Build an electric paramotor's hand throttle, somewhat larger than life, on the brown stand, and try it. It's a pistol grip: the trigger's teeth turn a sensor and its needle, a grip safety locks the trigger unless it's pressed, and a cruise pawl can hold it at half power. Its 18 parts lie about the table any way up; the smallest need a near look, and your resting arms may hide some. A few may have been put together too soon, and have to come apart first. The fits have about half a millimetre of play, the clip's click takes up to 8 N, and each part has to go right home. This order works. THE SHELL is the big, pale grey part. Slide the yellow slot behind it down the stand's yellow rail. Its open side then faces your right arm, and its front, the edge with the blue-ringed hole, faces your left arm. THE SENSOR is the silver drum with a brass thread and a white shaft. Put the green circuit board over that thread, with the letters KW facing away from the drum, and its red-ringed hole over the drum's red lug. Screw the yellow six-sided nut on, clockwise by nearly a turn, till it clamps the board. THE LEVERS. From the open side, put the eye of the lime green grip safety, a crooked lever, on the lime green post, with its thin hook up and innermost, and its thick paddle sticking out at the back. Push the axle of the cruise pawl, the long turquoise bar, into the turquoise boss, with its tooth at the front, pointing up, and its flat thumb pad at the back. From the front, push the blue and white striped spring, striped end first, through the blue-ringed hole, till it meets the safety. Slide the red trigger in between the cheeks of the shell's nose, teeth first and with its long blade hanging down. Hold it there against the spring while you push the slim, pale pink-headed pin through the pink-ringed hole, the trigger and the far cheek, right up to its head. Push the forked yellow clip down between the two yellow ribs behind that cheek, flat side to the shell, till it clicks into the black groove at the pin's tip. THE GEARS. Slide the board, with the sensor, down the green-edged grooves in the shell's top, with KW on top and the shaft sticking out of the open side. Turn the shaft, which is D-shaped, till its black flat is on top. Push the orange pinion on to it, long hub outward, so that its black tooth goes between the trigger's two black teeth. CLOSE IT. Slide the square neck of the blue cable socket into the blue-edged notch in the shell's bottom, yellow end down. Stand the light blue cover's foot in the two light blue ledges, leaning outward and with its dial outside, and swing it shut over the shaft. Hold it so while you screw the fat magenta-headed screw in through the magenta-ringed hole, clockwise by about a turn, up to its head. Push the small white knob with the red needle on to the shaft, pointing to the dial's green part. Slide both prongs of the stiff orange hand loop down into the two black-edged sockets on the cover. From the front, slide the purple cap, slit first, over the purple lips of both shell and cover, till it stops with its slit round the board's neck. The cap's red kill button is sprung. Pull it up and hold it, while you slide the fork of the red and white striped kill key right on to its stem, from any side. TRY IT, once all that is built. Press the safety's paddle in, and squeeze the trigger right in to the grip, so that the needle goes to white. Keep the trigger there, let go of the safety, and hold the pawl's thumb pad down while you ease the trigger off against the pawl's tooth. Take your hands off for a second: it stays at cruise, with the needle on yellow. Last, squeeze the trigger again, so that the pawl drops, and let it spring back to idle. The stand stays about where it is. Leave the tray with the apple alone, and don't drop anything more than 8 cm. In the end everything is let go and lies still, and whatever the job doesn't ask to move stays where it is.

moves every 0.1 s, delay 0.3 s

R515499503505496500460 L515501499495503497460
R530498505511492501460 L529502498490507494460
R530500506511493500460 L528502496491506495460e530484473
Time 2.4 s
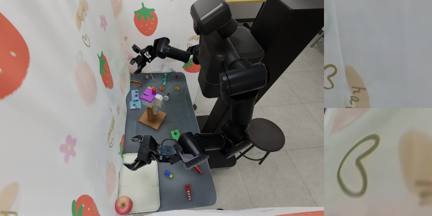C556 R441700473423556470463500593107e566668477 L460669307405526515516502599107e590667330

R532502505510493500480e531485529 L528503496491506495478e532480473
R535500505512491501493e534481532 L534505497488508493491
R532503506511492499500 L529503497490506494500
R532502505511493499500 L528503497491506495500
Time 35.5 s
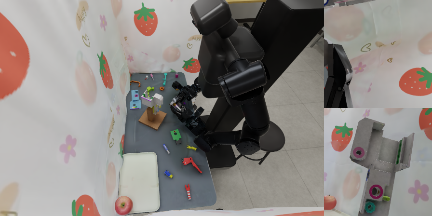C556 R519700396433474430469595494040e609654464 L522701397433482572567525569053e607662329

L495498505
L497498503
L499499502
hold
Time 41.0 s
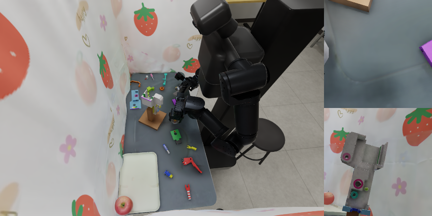C556 R525703422433474430469595494049e606649488 L525729379498600508598504479040e590665321

Re497500504 L499510500
Re497500504 L498508501
L499508500499501501490
L499508500498501501490
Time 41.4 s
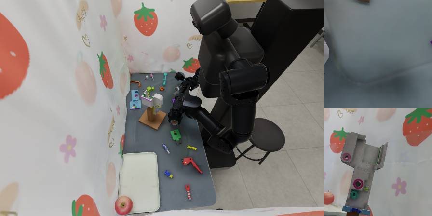C556 R525703422433474431469595494049e606649489 L524734379500600502597500477040e587667325

L499508500
L498505501e494500497
L499502500e494500496
L498500499
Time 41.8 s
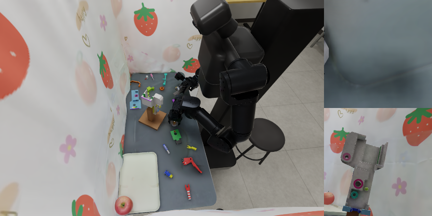C556 R525703422433474430469595494049e606649489 L524737379501600500597499477040e586667326

hold
hold
hold
hold
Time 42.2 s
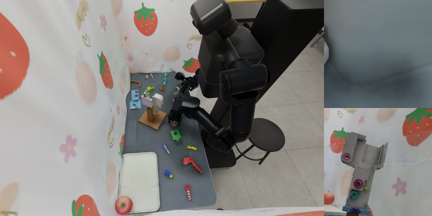C556 R525703422433474430469595494049e606649489 L524737379501600500597499477040e585667325

L499503500499501500490
L500506500
L500506500
L500503501
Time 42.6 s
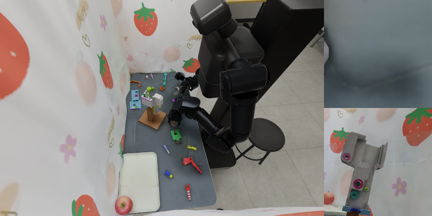C556 R525703422433474430469595494049e606649489 L524738379500600500597500476040e585667325

L500502502
L500502502
L500502501
L500500500
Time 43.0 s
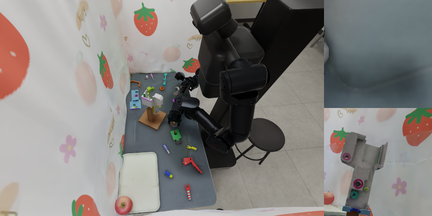C556 R525703422433474430469595494049e606649489 L524739378500600499597500476040e585667325

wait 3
L500500500500500500540
L500500500500500500540
L500500500500500500535
L500500500500500500516
hold
hold
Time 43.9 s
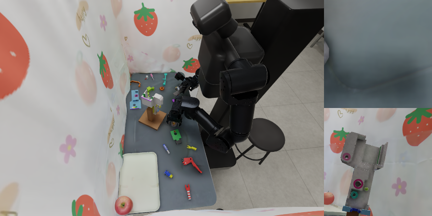C556 R525703422433474430469595494049e606649489 L524739379500600499597500476068e584667326

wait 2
L500482500
L500464500
L499461498503496501500
L500466495506492501500
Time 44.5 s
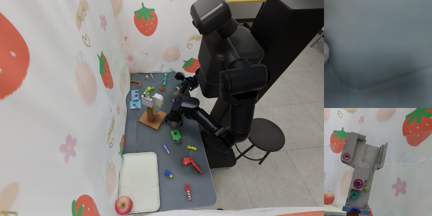C556 R525703422433474430469595494049e606649489 L524738378500600499597499476077e585667325

L503477485507488501500
L505486478509485501500
L506495473509485500500
L506499471508485500500
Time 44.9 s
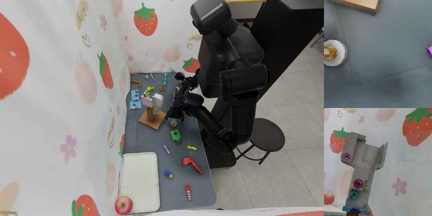C556 R525703422433474430469595494049e606649489 L524724377500600504599501483077e587666321

L506503470508485500500
L507505470508485500500
L506507470507485499500
L506507475506487499500
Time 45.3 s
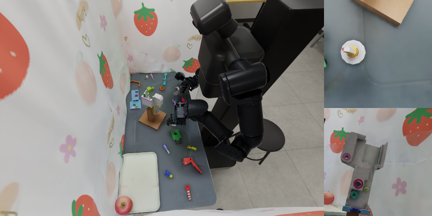C556 R525703422433474430469595494049e606649489 L525722367496598518600503505077e595661314

L504506480504490500500
L503509489503494500500
L502511495502496500500
L502511498501497499500
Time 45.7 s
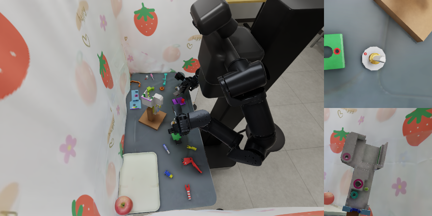C556 R525703422433474430469595494049e606649489 L527724357492596527597501524077e604655310

L502509499
L501508499501498500500
L500508499
L501509499501498500500
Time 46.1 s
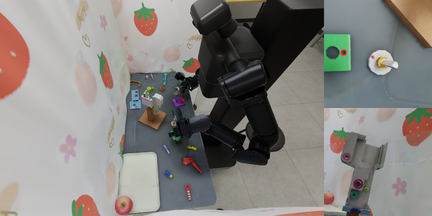C556 R525703422433474430469595494049e606649489 L528728355491595529596500529077e607654311

L501507500
L502504499
L501502500
hold
